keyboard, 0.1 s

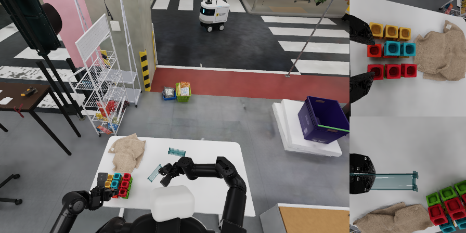R -102 1249 540, -55 80 25, -64 -59 49, 2. L -396 1159 383, 4 87 50, 100 0 -8, 52. Camera 1335, 1 75 66, 100 -1 0

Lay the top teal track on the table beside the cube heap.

R> a12 f3 s13 q6 x2
